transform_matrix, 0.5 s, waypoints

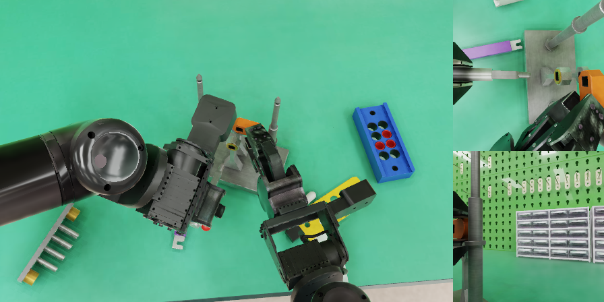R 545 -13 133, 95 30 0, 0 1 -100, 24. L 440 77 109, 25 -12 -96, -43 -90 0, 15. Camera 150 52 831, 47 -2 -88, -5 -100 0
right matrix: 0.305 0.003 0.952 0.545 -0.952 0.007 0.305 -0.013 -0.006 -1.000 0.005 0.133; gripper: 0.024
left matrix: 0.867 -0.434 0.245 0.440 -0.418 -0.901 -0.117 0.077 0.272 -0.002 -0.962 0.109; gripper: 0.015

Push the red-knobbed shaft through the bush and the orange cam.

right matrix: 0.306 0.005 0.952 0.545 -0.952 0.006 0.306 -0.013 -0.004 -1.000 0.007 0.134; gripper: 0.000
left matrix: 0.899 -0.357 0.252 0.459 -0.341 -0.934 -0.104 0.059 0.273 0.007 -0.962 0.110; gripper: 0.000
